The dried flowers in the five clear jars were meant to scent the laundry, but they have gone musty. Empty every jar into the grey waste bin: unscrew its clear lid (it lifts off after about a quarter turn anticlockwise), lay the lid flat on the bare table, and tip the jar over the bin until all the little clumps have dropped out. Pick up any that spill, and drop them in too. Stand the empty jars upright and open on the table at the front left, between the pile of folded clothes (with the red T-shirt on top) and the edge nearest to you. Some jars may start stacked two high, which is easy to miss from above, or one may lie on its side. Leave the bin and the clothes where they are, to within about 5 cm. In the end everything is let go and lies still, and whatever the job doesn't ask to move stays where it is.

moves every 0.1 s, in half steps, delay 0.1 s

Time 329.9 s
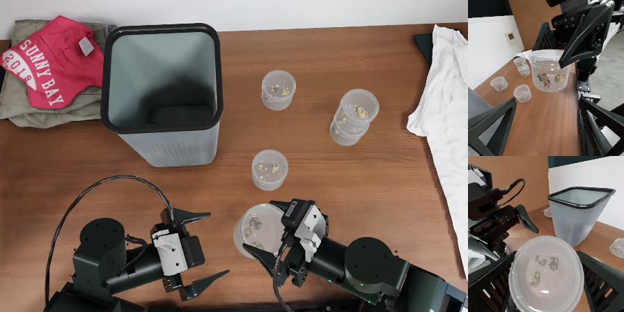C569 R508658282417529548553512584083 L493666276590530532530510405095

R507506508500506500490 L506504504
R509508507498506500490 L504504504
R509508507498506500490 L502504504
R509508507500506500490 L502502504
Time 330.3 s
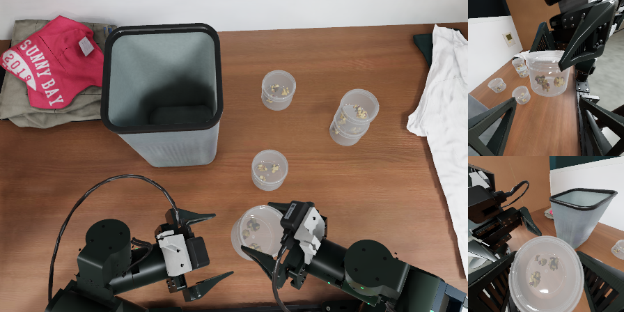C569 R508657281417528547552512584083 L495666276590531531530509405095

R506508506500506500490 L502502502
R506508506 L504502502
R509508507498506500490 L504502502
R509508507498506500490 L502502502
R509508507498506500490 L502502504
R508508505498506500490 L502502502
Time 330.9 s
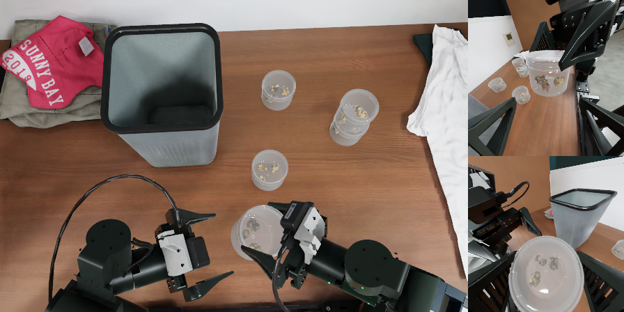C569 R507657281417528547552512584083 L495666276590531531530509405095

R508508505498506500490 L502502502
R509508507498506500490 L502502502
R509508507500506500490
R508508505500506500490 L511508515496492502500
R508508505 L518512527494482504500
R509508507500506498490 L540518525492484505500
R509510507498506498490 L554518524494486502500
R509510507498506498490 L558522522494490502500
